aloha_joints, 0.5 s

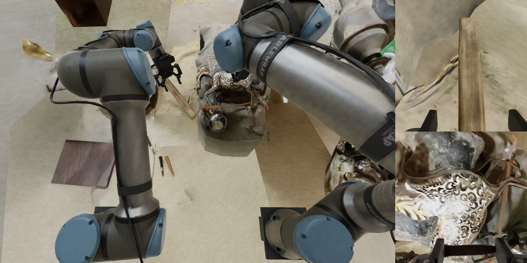R joints -57 -96 -101 -71 95 110, 505 -113 395, -2 7 -100, -98 -22 0, 59. L joints -85 -153 -58 -92 72 155, 678 140 67, -51 -35 -79, -58 82 0, 79. Camera 70 4 923, 38 1 -93, 0 -100 -1
[-1.487, -2.672, -1.004, -1.604, 1.252, 2.697, 0.90, -1.002, -1.668, -1.758, -1.244, 1.656, 1.912, 0.68]

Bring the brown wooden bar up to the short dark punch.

[-1.488, -2.692, -1.019, -1.567, 1.251, 2.696, 0.67, -1.002, -1.668, -1.758, -1.244, 1.656, 1.912, 0.23]
